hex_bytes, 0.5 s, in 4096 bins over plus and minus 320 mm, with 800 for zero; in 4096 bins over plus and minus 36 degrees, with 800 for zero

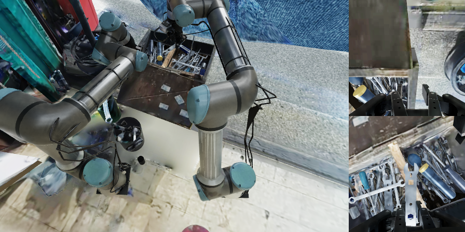R 13 743 821, 1 100 4, -73 -2 68, 23. L -203 784 802, 14 91 40, -94 -1 34, 44. Camera 1088, 1 88 47, 100 -1 0

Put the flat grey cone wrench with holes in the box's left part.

8A39988D37AB71CB6FFF99499946018057FE8046A9
